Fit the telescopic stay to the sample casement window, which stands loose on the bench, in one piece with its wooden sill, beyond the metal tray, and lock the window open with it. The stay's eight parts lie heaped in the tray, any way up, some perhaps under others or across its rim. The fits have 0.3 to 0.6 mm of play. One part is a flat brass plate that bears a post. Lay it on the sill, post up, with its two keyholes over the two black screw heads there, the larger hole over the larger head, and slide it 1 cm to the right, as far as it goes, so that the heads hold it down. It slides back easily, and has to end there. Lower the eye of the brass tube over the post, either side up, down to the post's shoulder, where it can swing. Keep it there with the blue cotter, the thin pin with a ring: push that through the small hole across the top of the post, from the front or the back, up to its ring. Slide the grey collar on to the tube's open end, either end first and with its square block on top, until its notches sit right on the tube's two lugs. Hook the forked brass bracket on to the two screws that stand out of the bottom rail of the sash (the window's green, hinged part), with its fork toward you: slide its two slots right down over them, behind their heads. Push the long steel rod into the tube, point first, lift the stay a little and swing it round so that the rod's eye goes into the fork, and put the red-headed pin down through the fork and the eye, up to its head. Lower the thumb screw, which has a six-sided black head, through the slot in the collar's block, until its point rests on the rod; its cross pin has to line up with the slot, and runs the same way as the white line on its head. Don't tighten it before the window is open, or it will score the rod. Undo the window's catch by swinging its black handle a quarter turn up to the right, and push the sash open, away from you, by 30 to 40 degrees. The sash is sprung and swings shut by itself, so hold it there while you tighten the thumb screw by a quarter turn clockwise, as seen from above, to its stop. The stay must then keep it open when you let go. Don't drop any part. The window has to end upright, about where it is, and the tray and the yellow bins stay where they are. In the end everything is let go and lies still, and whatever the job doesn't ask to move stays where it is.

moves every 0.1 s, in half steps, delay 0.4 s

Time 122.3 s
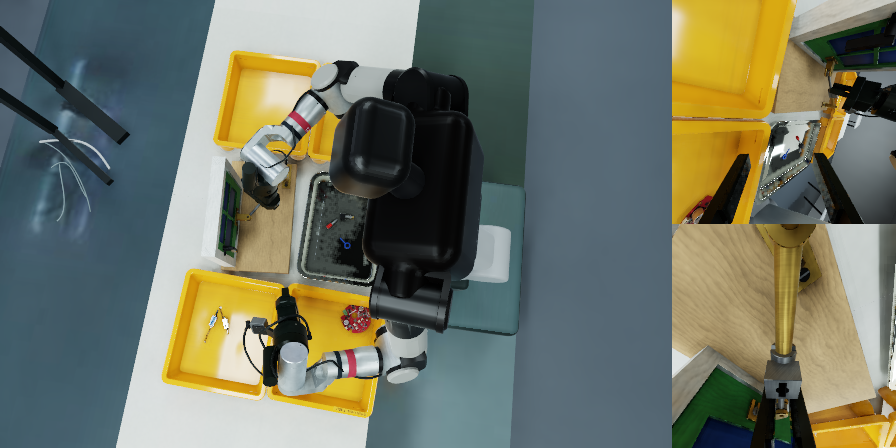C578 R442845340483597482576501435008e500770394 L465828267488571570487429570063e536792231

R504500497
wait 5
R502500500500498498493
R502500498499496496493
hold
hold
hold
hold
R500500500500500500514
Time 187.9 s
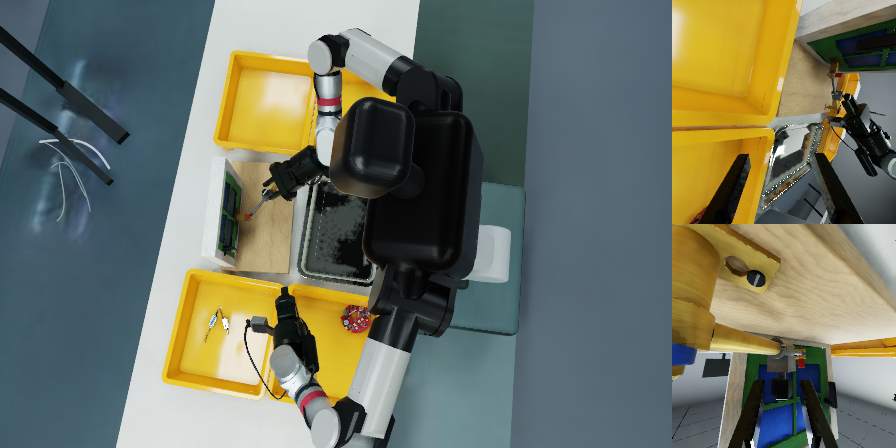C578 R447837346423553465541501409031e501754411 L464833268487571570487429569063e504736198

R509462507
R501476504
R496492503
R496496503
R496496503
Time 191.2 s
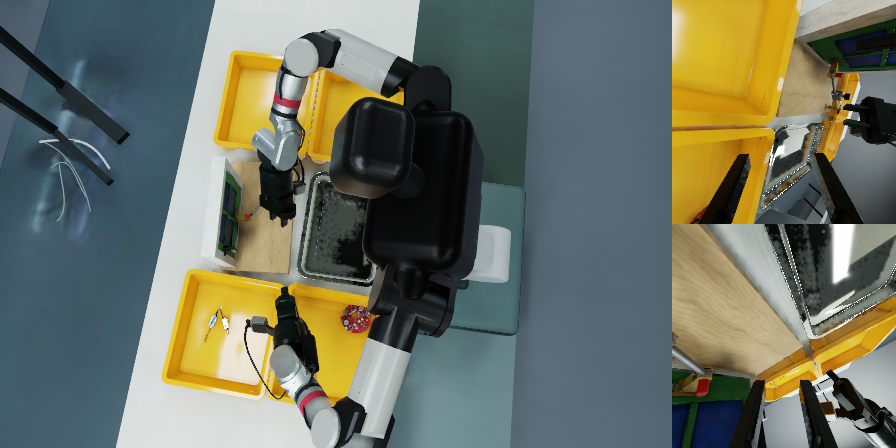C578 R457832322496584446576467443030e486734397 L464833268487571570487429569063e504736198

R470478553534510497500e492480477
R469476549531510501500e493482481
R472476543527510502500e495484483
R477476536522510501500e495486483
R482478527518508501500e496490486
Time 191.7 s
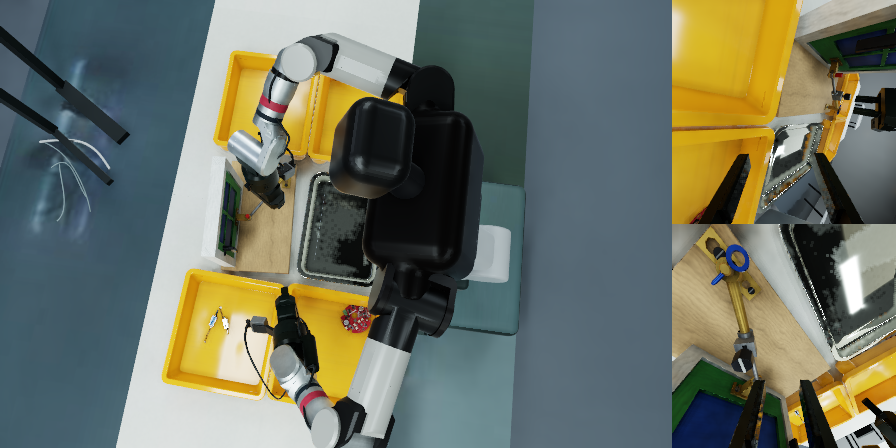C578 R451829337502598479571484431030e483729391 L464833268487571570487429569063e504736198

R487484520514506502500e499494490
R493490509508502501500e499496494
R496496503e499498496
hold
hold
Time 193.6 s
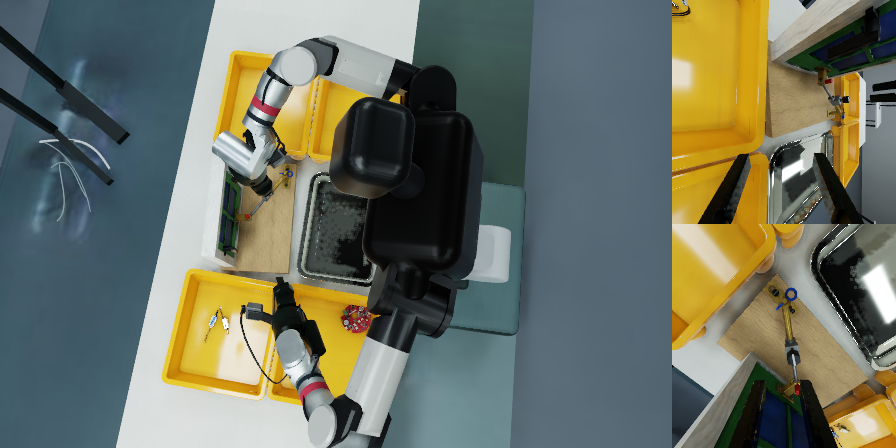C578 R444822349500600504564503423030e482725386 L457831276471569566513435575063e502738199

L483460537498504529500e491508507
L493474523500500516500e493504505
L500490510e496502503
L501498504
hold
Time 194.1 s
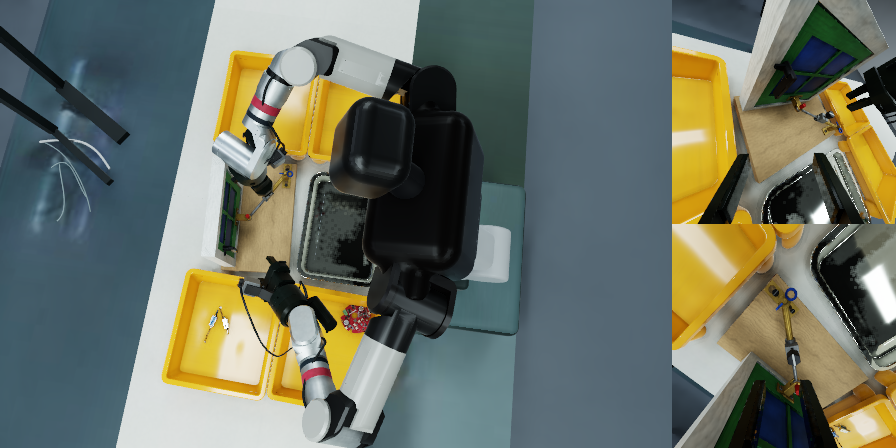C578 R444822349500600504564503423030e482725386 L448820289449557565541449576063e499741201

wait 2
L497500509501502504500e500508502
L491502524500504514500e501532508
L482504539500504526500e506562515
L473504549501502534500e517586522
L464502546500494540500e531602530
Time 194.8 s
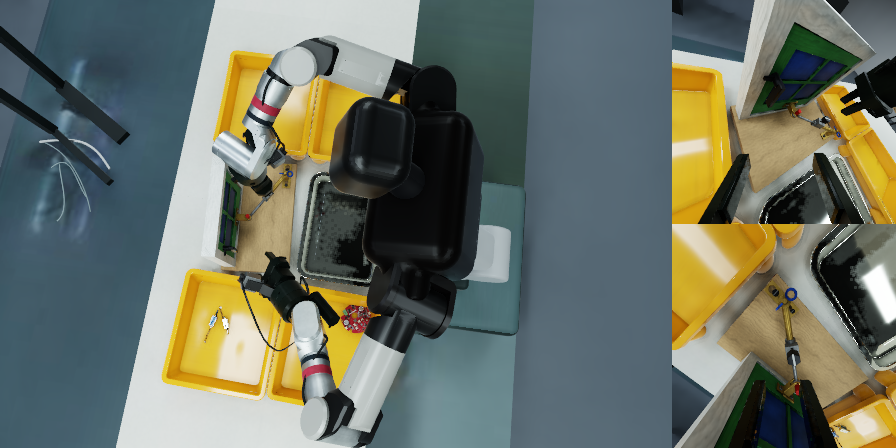C578 R444822349500600504564503423030e482725386 L448818291447554565544451576063e498744202

L460502530497484545500e548610537
L459506508490474544500e565610545
L461512482485466537500e576598549
L470518462484462527500e578582549
L480524448483464519500e574562546
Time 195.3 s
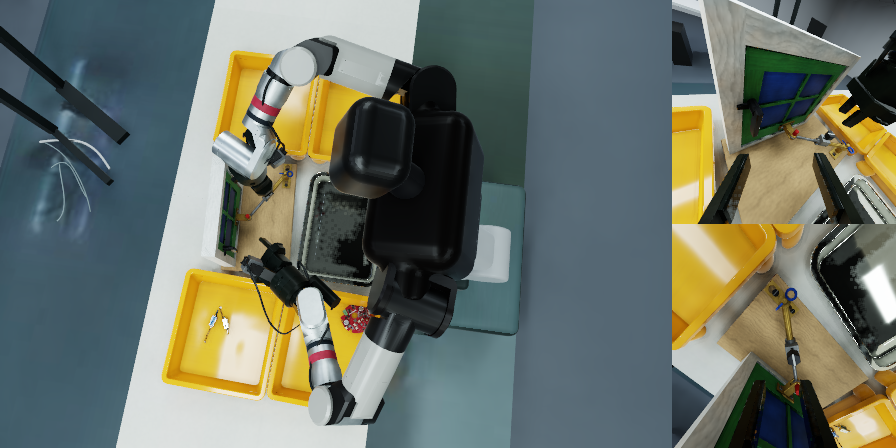C578 R444822349500600504564503423030e482725386 L440817302432535565556469576063e503762207

L488526449484470513500e560544537
L495518464489480506500e538524525
L500508484496492501500e516510510
L499502494
hold
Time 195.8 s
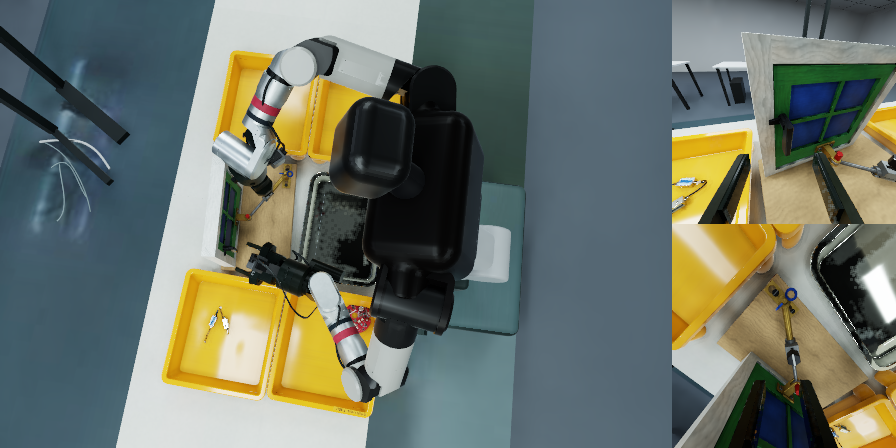C578 R444822349500600504564503423030e482725386 L432821295409520537537496593063e520783219

hold
hold
L496502499500498500460
L492504501498500500460
L488502504498500500460
L486502504500500500471
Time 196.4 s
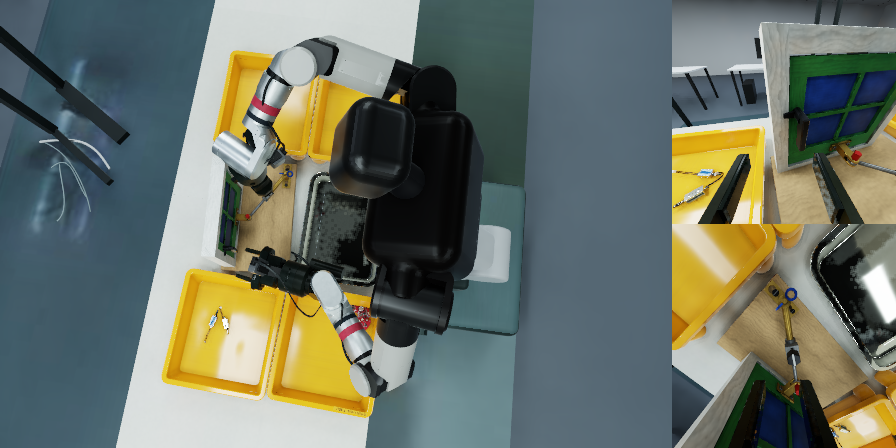C578 R444822349500600504564503423030e482725386 L432822292407520531532500595063e524786222

L484502504502500500484
L484500504
L484500504
L484500504
L484500504
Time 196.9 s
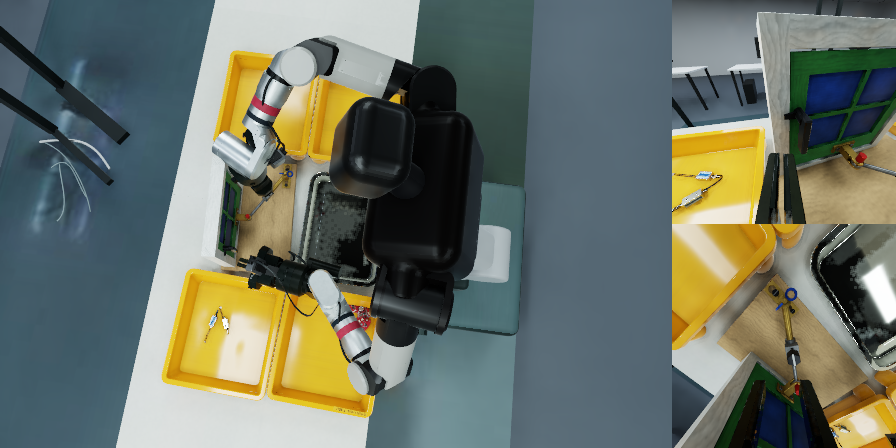C578 R444822349500600504564503423030e482725386 L430823293407520531532500595000e523787223

L484502504
L484502504
L485500506
L491500507
L498500510
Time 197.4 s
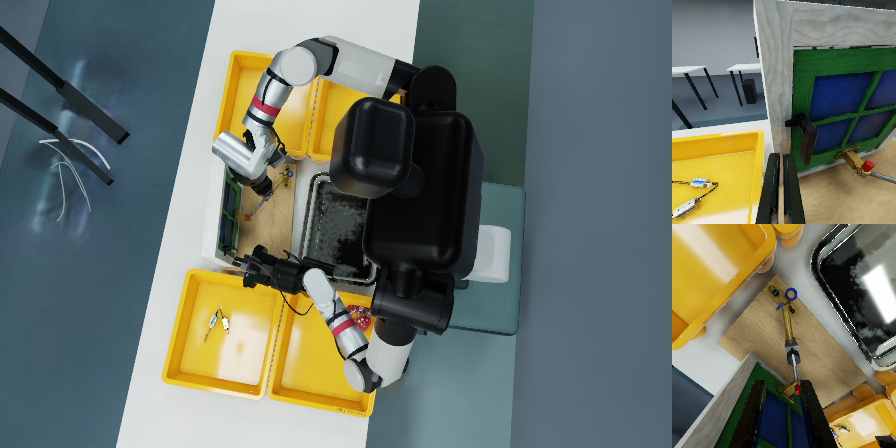C578 R444822349500600504564503423030e482725386 L426824294407520531532500595000e520787224

L500500512
L500500512
L502504514
L502506516
L501506518
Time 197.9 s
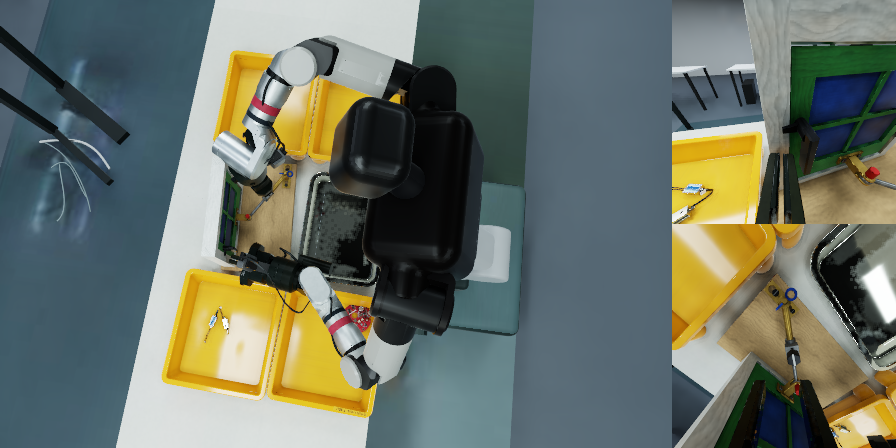C578 R444822349500600504564503423030e482725386 L424824295407520531532500595000e519788226

L501504520
L502502524
L502500526
L503498518
L502498516
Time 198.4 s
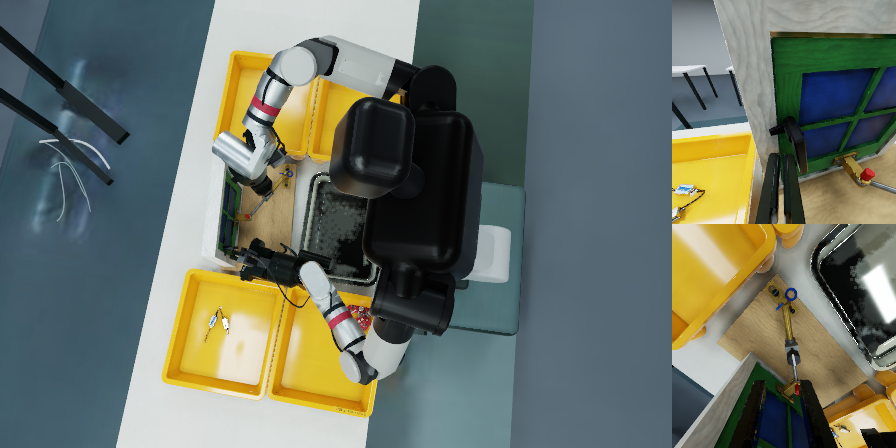C578 R444822349500600504564503423030e482725386 L424825299407520531531500595000e518790229

L501496518
L501496518
L502494514
L502494512
L500492514
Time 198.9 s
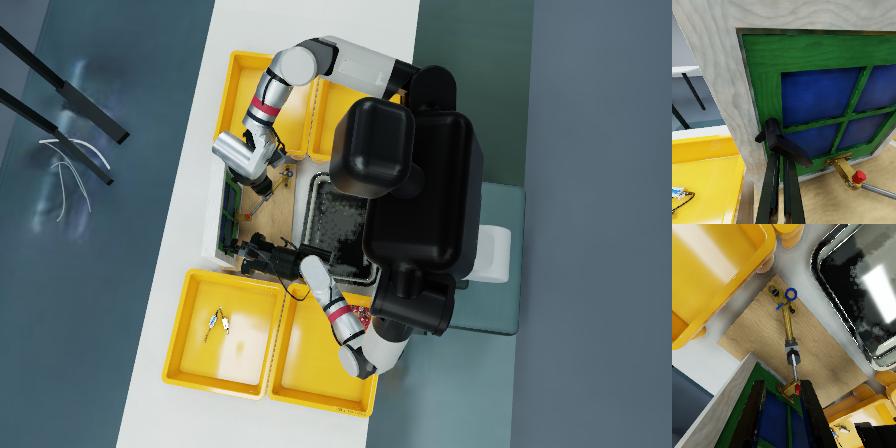C578 R444822349500600504564503423030e482725386 L424825303407520531531500595000e518791232

L500492514
L502492512
L502488514
L501482518
L501482518
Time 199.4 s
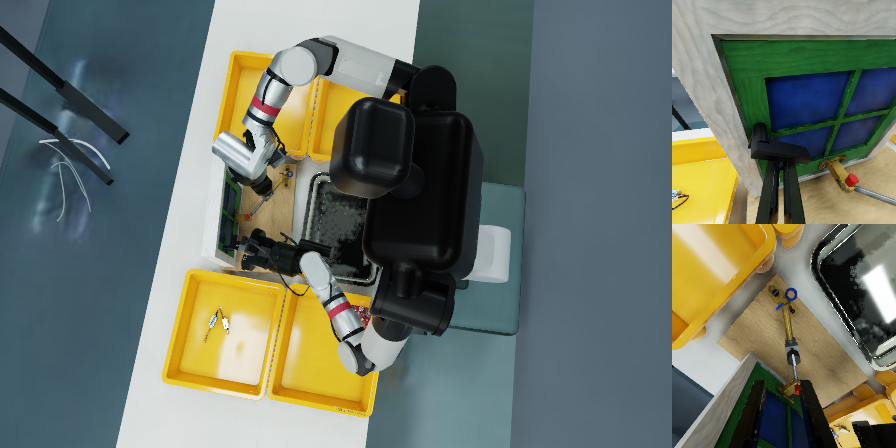C578 R444822349500600504564503423030e482725386 L425825306407520531531500595000e517792234

L502484514
L501486510
L500486510
L499490506
L501494504
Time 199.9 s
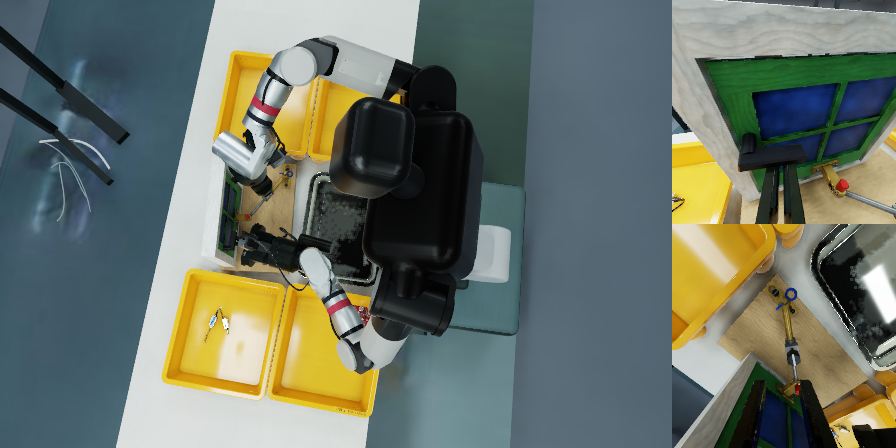C578 R444822349500600504564503423030e482725386 L425822309407520531531500595000e517792236

L501496504
L501496504
L500496502
L500496502
L500496502
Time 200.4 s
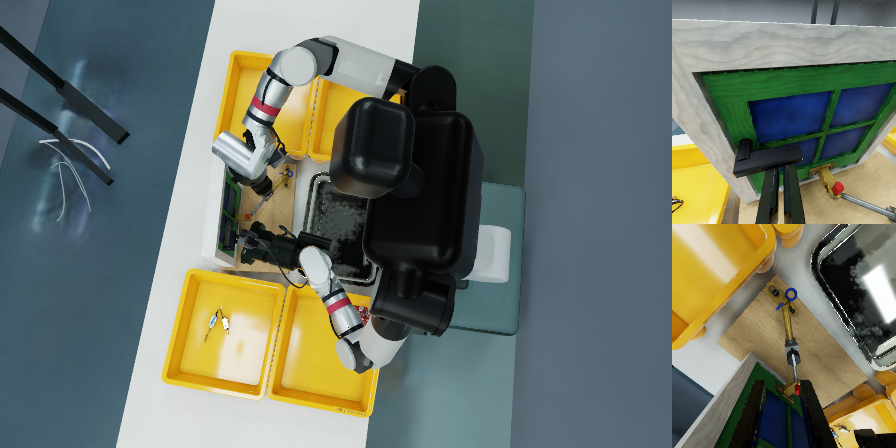C578 R444822349500600504564503423030e482725386 L425820310407520531531500595000e516792236

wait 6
L499508508
L499516518
L501524522
L503526522
L503522520
L503520520
L501522520
L501526522
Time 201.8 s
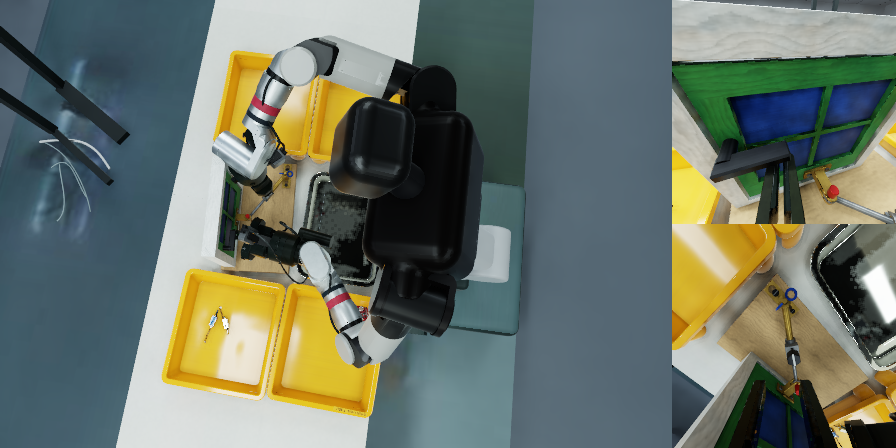C578 R444822349500600504564503423030e482725386 L425823313407519531531500595000e516793240

L503524522
L503522520
L503522520
L503524522
L503524522
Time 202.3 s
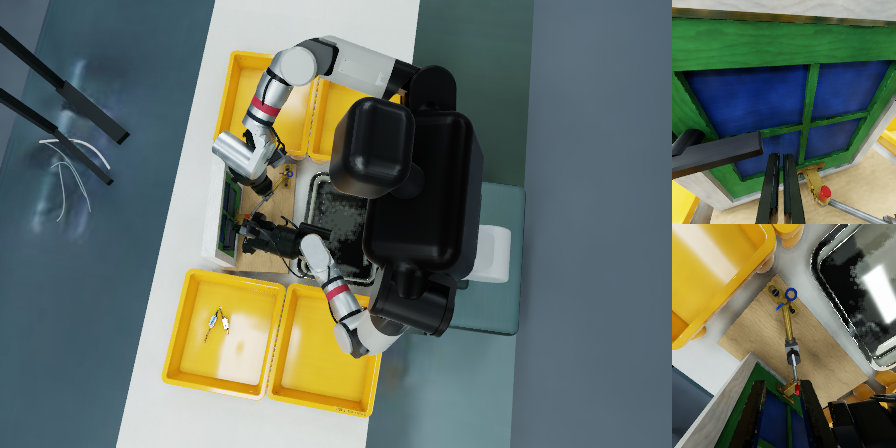C578 R444822349500600504564503423030e482725386 L425827318407519531531500595000e515795246

L501524522
L503520520
L494514513
L483512509e475494512
L478506503500504500500e467490499
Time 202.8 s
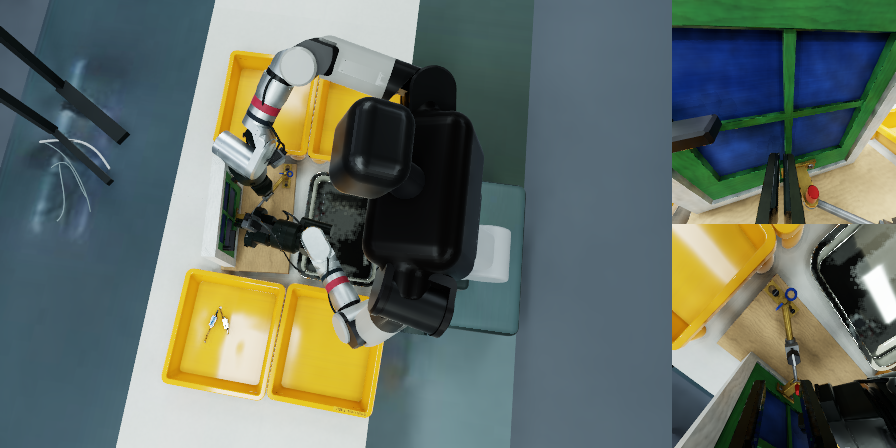C578 R444822349500600504564503423030e482725386 L425832324407519531531500595000e514795252

L477504497498510500500
L475504498498512500500
L475504498500510498500
L476504500500510498500
L476504500500510500500
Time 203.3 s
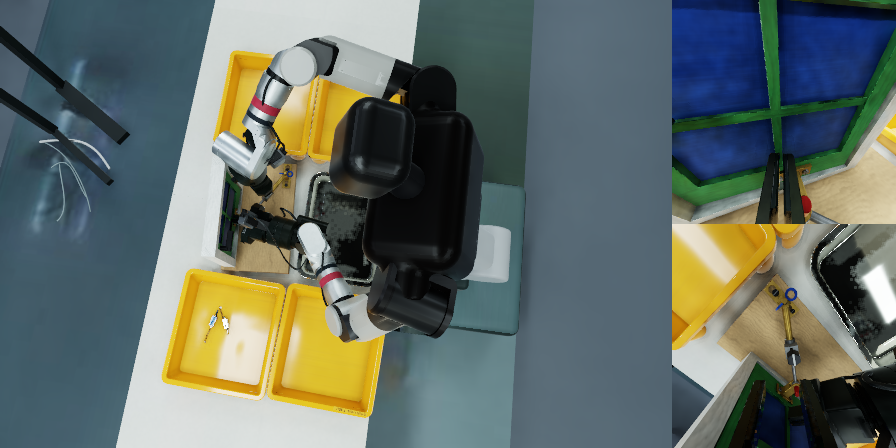C578 R444822349500600504564503423030e482725386 L421834327408519533534500594000e509794254

L484504498
L486504500498504500500
L486504502498506498500
L486502502498508500500
L486502502500506500500
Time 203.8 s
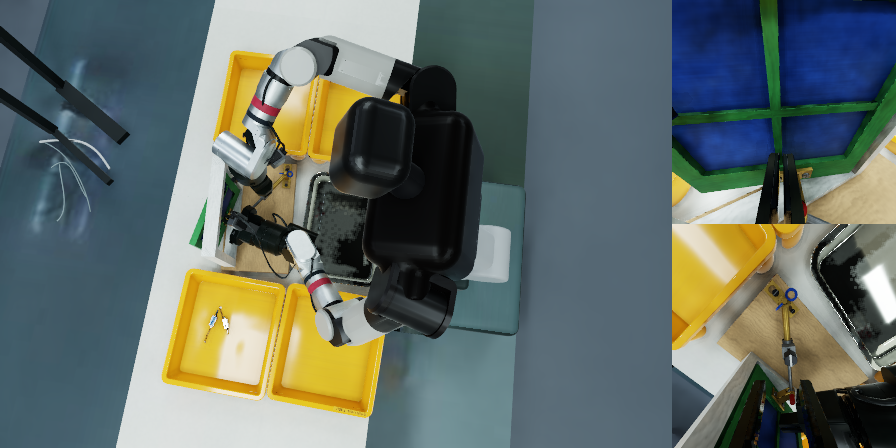C578 R444822349500600504564503423030e482725386 L415834327411519542543499590000e503792252

L486504502500506500500
L488504502500506500500
L490504501
L490502501498504498500
L492502501
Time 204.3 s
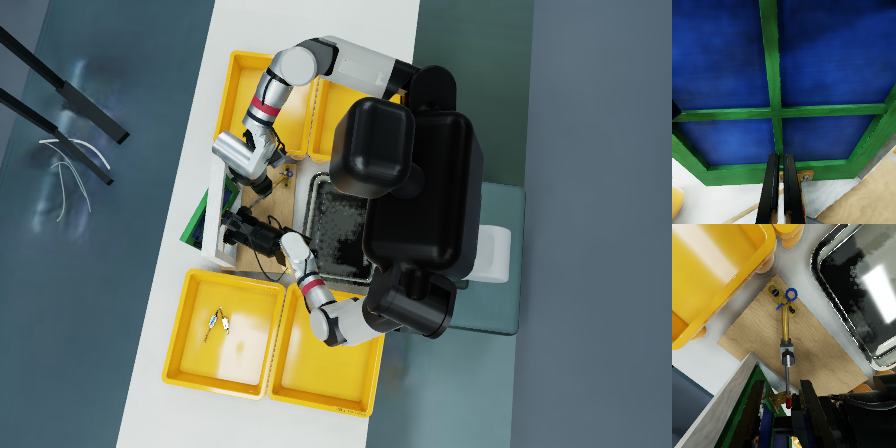C578 R444822349500600504564503423030e482725386 L412834328414519547548500588000e500790252

L492502501500504500500
L492504501
L492504501498504500500
L494504501
L496504501
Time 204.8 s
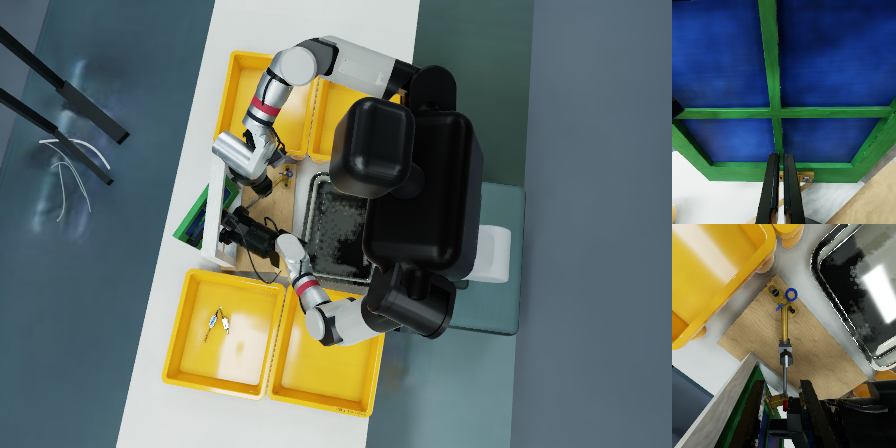C578 R444822349500600504564503423030e482725386 L409834329416520550551500586000e497788252

L496504501500502498500
L496504501
L496502501500502500500
L496502501
L496504501498502500500
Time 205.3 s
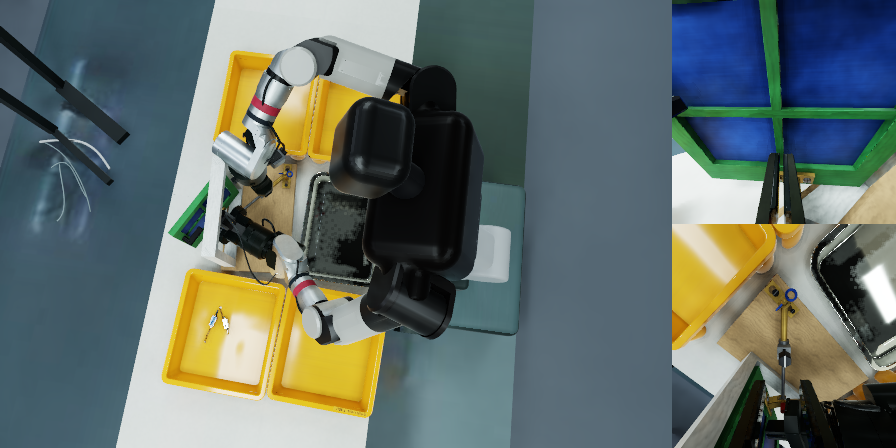C578 R444822349500600504564503423030e482725386 L408834329417519552553500585000e496787253

L496504501500504500500
L496502501
L496502501
L496502501498502498500
L494504501
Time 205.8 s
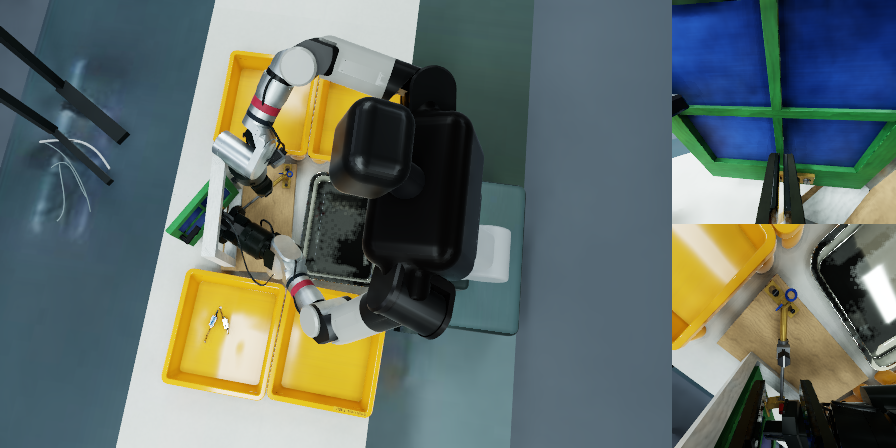C578 R444822349500600504564503423030e482725386 L407834330418519554555500584000e494787254

L496502501
hold
hold
hold
hold
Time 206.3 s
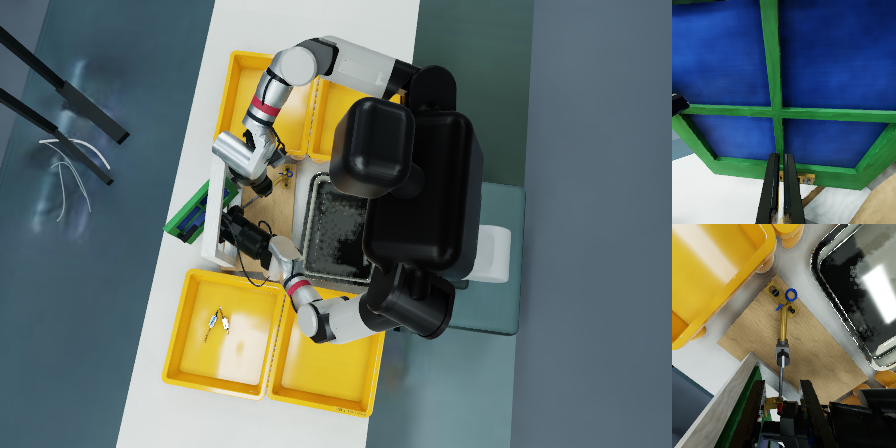C578 R444822349500600504564503423030e482725386 L406834331419520555557501582000e493786254

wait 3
R500512500
R500522500
R502524500
R500520500502502502500e503536510
R500520500e504540512
R502522500
R500514502
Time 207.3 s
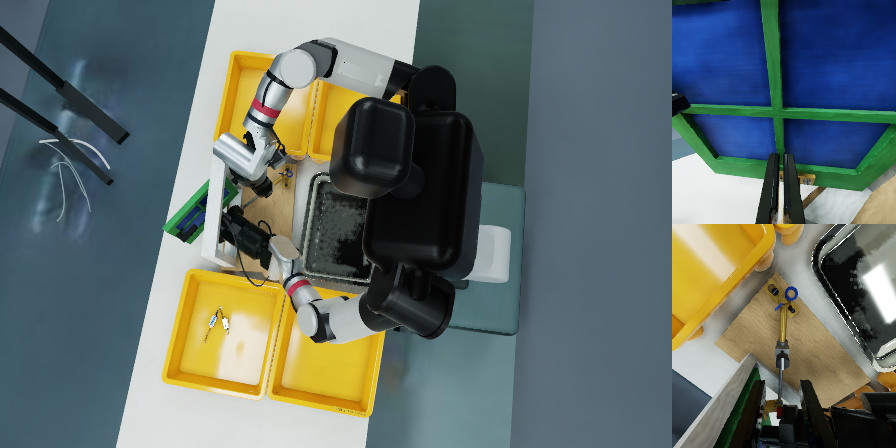C578 R444825348500600504564503423030e482727386 L405834331419520555557500582000e493786254

R500512500
R500514500
R500516500e502524502
R500514500e502524502
R502514500500502500500
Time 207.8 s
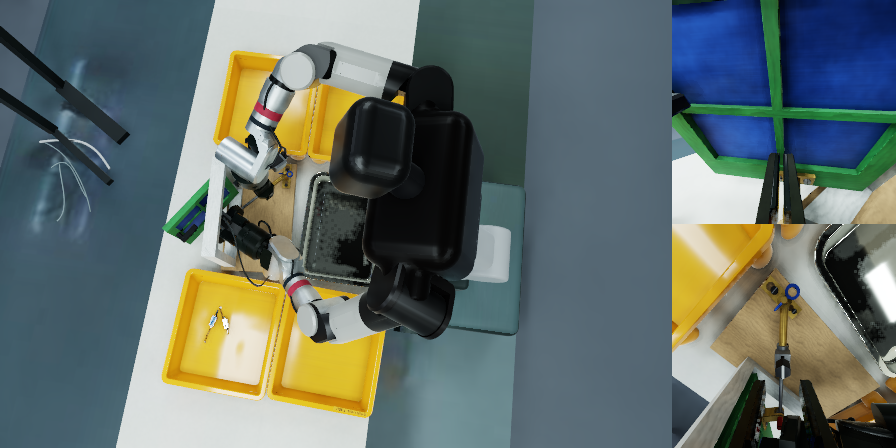C578 R444829349499600504563504422030e482733386 L405834331419520555557500582000e493786254

R500508500
R500508500
R500510502
R502510502
R502508502
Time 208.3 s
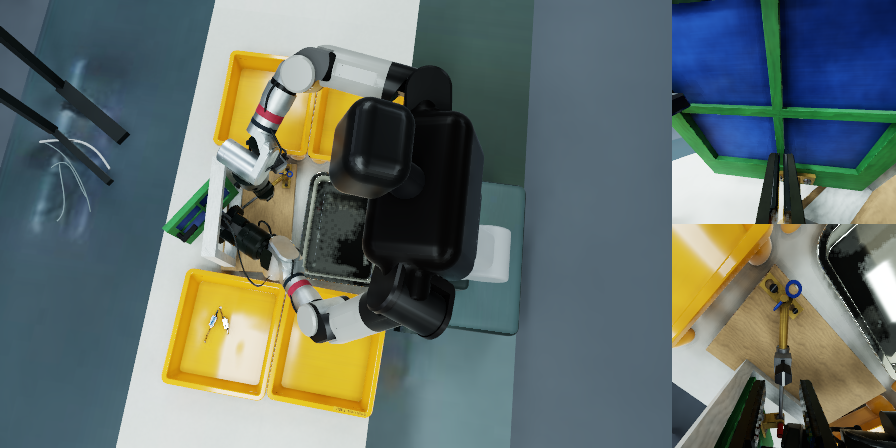C578 R443832348499600505563504422030e483736386 L405834331419520555557500583000e493786254

R500508500
R500508502
R500508502
R500508502e502516502
R500506502e502516502
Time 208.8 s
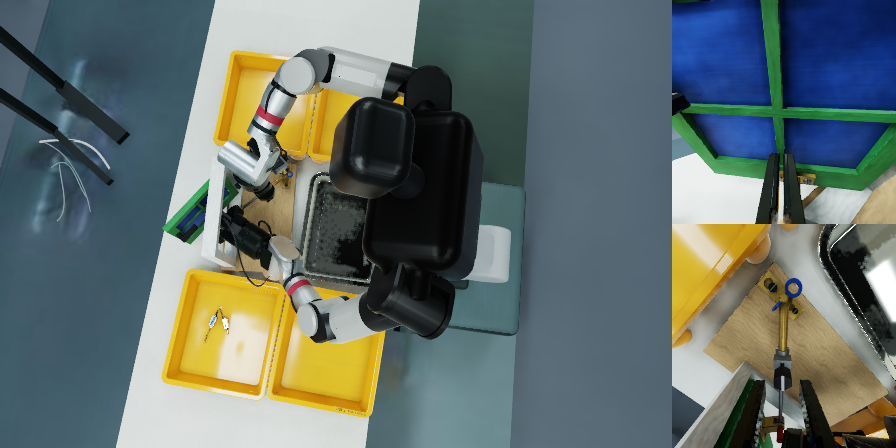C578 R443834348499600505562504422030e483737386 L405834331419520555557500582000e493786254

R502506500
R500504500
R500506500
R500506500
R500506500
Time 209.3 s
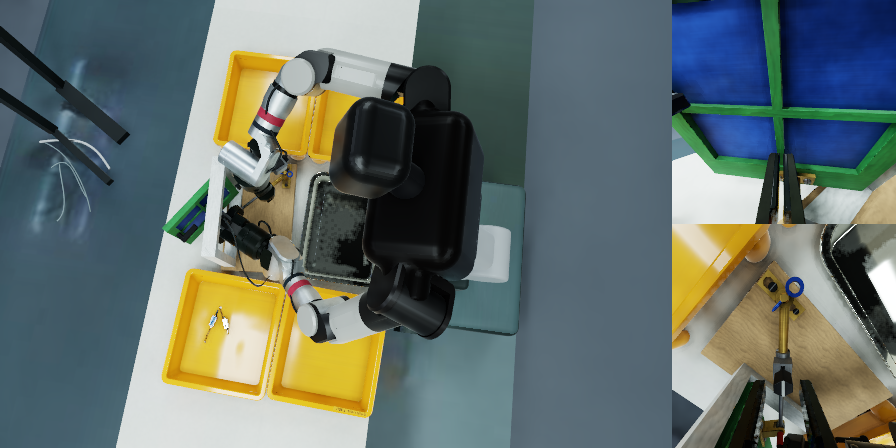C578 R443835349499600505562504422030e483740386 L405834331419520555557500583000e493786254

R500506500
R500506502
R502504502500500500470
R502504502500500500470
R500502502500500500481
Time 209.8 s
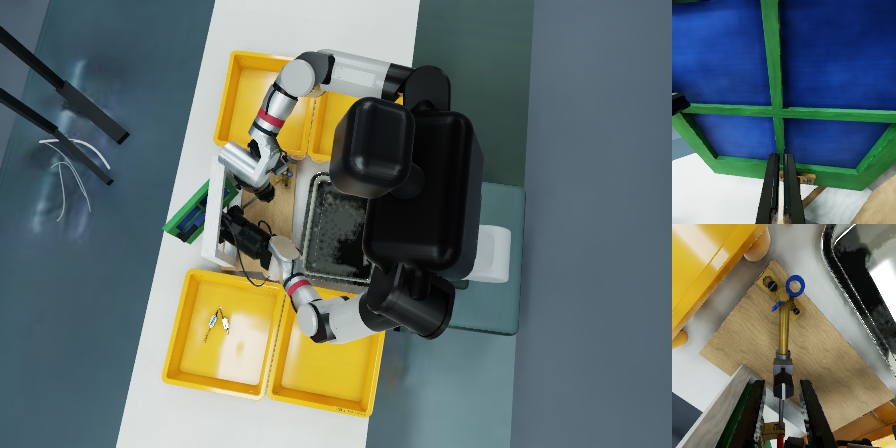C578 R443836349499600505562504422030e483740386 L405834331419520555557500583000e493786254

R500502502500500500481
R500502502500500500481
R500502502
R500502502
R500502502
R500502502
R500502502500516500490
R500502502500532500490
R502502500500536502490
R502502500500536502490
R500502502500534502490
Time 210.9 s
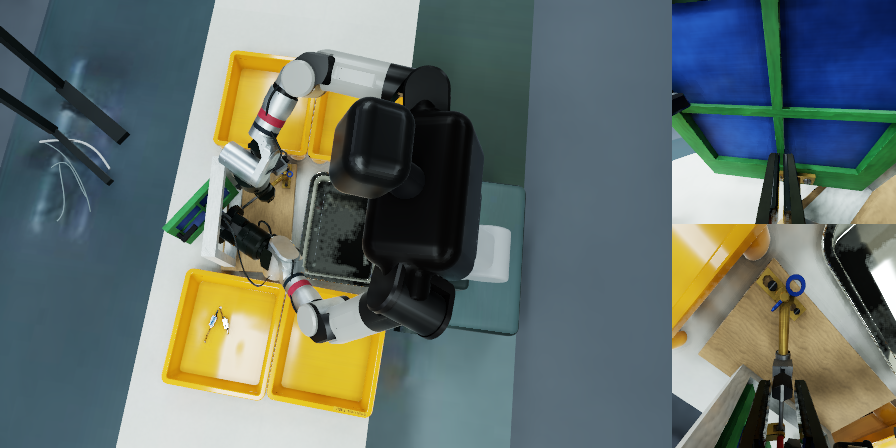C578 R443837349499600505560504420020e483741386 L405834331419520555557500583000e493786254

R500502502500536500490
R500502502500536500490
R502504500500536502490
R502504500500536502490
R500504502500534502490
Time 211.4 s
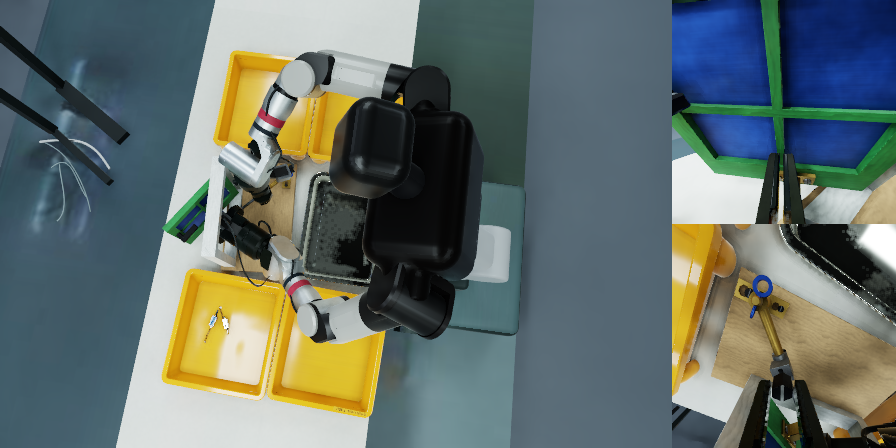C578 R443837349499600505530505405020e483741386 L405834331419520555557500583000e493786254

R500504502500534502490
R502504502500536502490
R502504502500536502490
R500502500500534502490
R500502500500536502490
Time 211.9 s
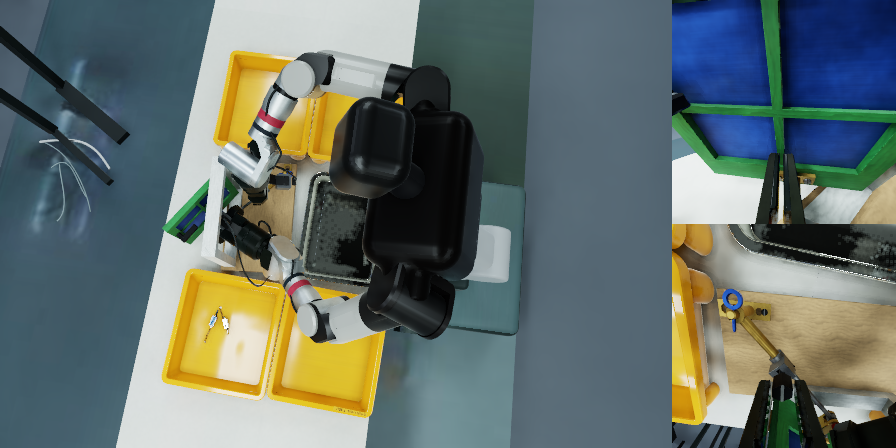C578 R443837349500600505496505400020e483741385 L405834331419520555557500583000e493786254

R500502502500536502490
R500502502500534502490
R500502500500536502490
R500502500500536502490
R500502500500534502490
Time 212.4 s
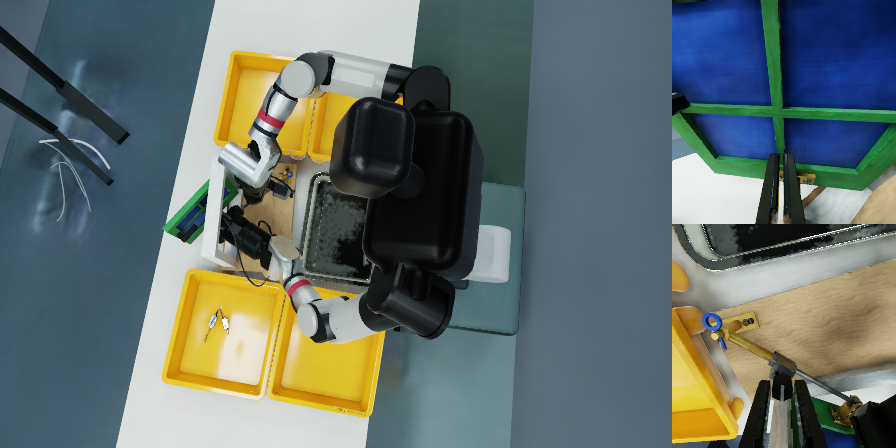C578 R443837349499600505462505408020e483741385 L405834331419520555557500583000e493786254

R500502500498530502490
R500502502500528502490
R500502502500526502490
R500502500500522500490
R500502500500518500490
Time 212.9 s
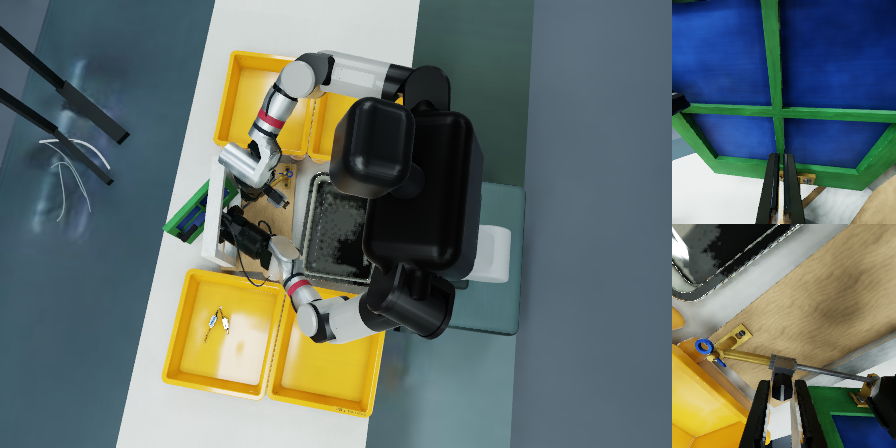C578 R443837349499600505433504426020e483741385 L405834331419520555557500583000e493786254

R500502502500518502490
R500502502500516502490
R500502502500512500490
R500502502500506500490
R500500500500500500490
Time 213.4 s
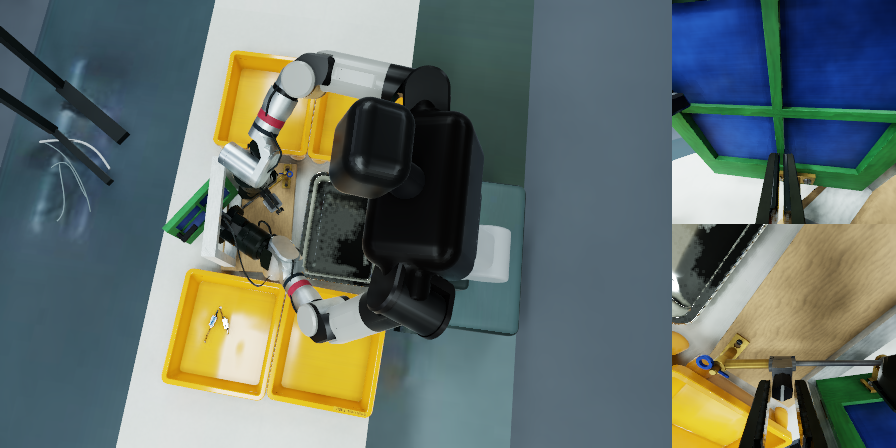C578 R443837349500600505418503442020e483741385 L405834331419520555557500583000e493786254

hold
hold
hold
R500500500500500500515
R500500500500498500515
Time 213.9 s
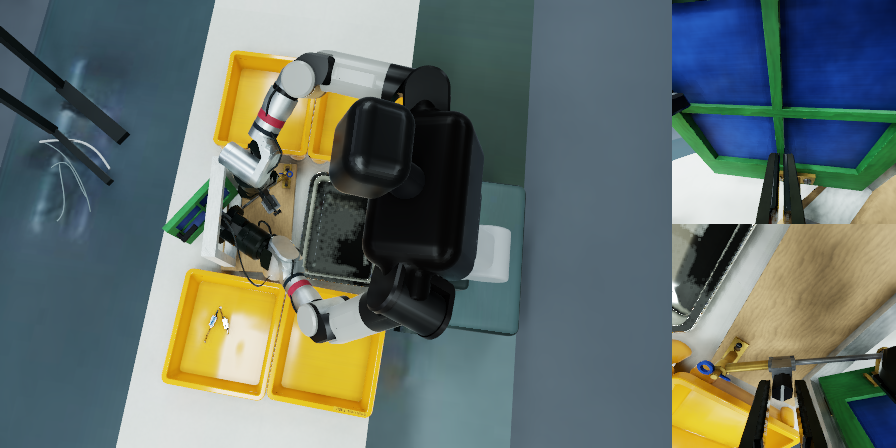C578 R443837349499600505415502447020e483741385 L405834331419520555557500583000e493786254

R500492500500500500512
R500484500
R500456502
R501434504
R501420510
R507418517
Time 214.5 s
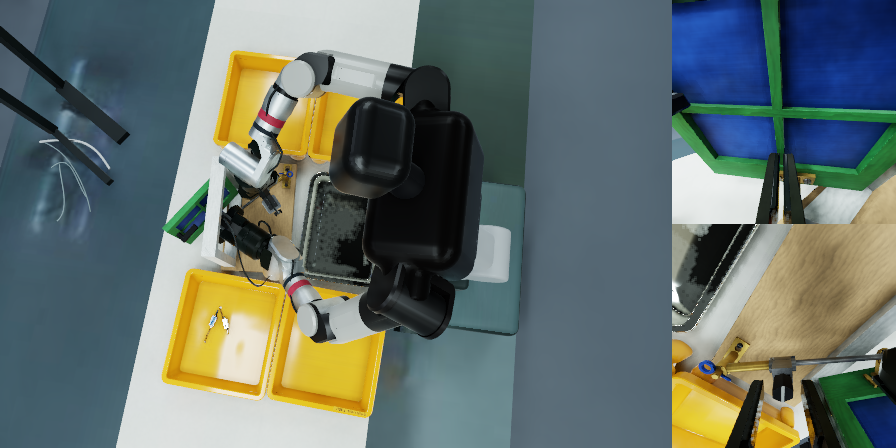C578 R444836349500600505415502447034e483740386 L405834331419520555557500583000e493786254

R512412526
R515408534
R507444521
R499482504
hold
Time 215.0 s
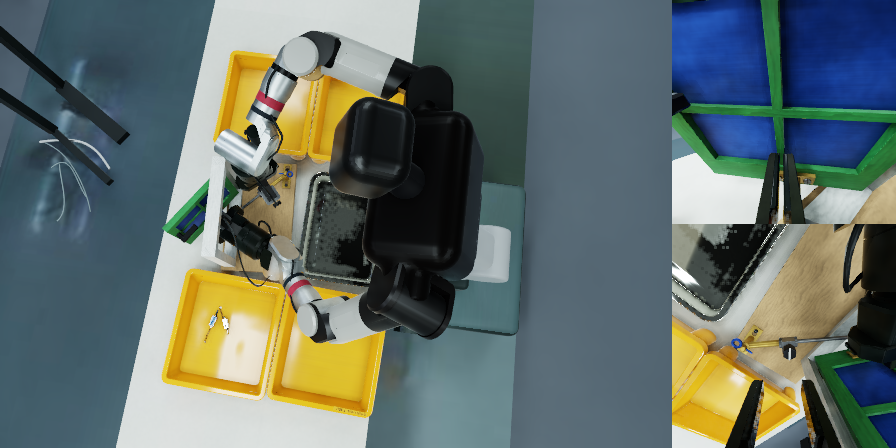C578 R446819352500600505415503447034e484730393 L405834331419520555557500583000e493786254

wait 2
L502502498
L503504495
L503504495500498500500
L501502496
L502500498502498498500
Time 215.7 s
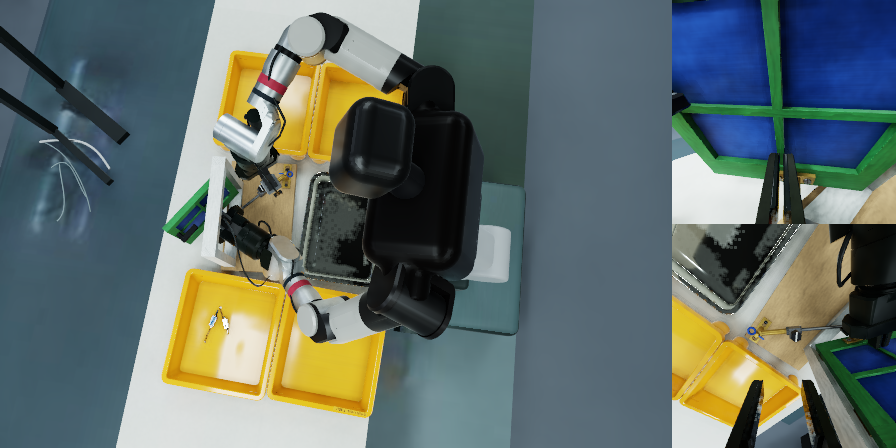C578 R447810355500600505415502447034e486723398 L406834330419520555556500583000e493786254

L504500497
L504502497502498500500
L501502496
L502502498500498500520
L504502497500498498520
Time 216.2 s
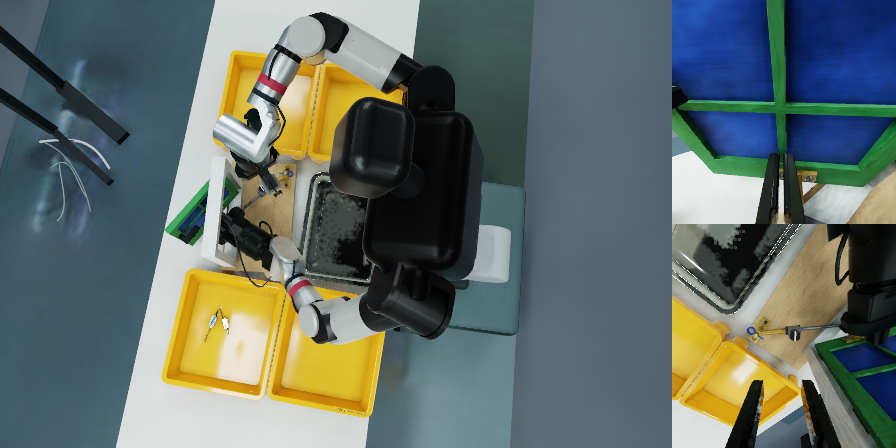C578 R447810355499600505415502447034e486723398 L406835330419521554556500583000e494786254

L504500497500498498513
L504500497
L502502498502498500500
hold
hold
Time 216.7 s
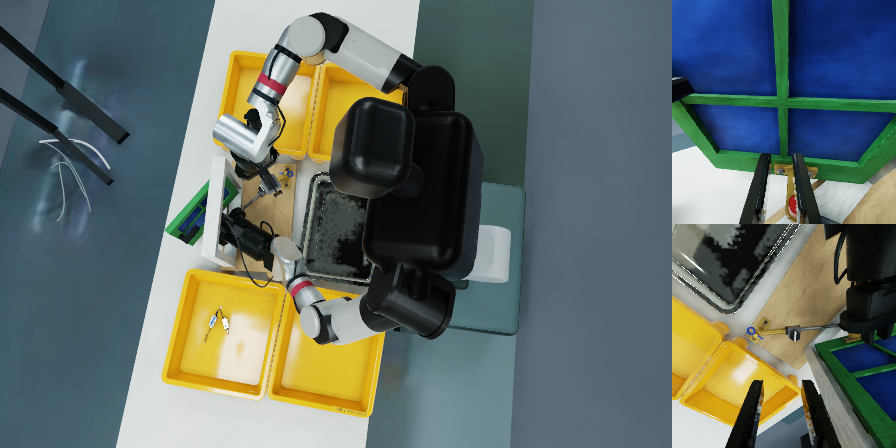C578 R447810355499600505415502447034e486723398 L407836329418522553554499584018e495787253

hold
hold
hold
L506498499e505502495
L520492499501498504500e514508488
